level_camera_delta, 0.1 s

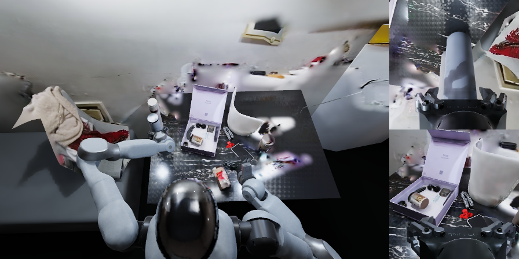R 194 1116 510, -13 56 82, 99 0 16, 102. L -259 1174 722, -29 64 71, -92 1 -38, 84. Camera 1309, -1 85 52, 100 2 0

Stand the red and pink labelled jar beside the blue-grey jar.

R504502504500500499500 L502499494499500500501
